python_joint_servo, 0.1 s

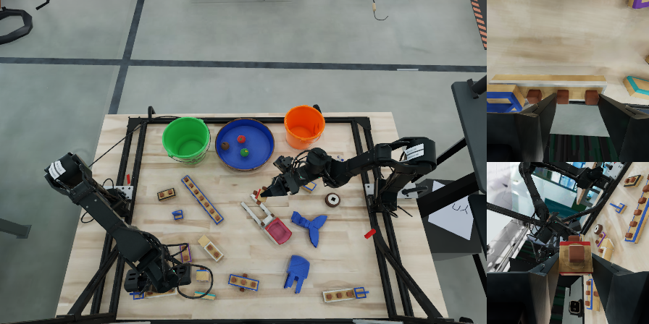R joints -12 96 29 62 -37 68, -11 -43 184, -41 91 -5, 34 9 -94, 31. L joints -46 90 49 -29 15 -145, -269 264 64, -42 -5 -90, 10 -99 0, 45. Camera -297 9 1021, 43 1 -90, -1 -100 -2
right.servo_j([-0.216, 1.671, 0.505, 1.090, -0.653, 1.182])
right.gripper.move(0.031)
left.servo_j([-0.798, 1.568, 0.857, -0.499, 0.254, -2.532])
left.gripper.move(0.045)

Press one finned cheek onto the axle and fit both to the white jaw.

right.servo_j([-0.241, 1.641, 0.403, 1.228, -0.637, 1.323])
right.gripper.move(0.015)
left.gripper.move(0.029)
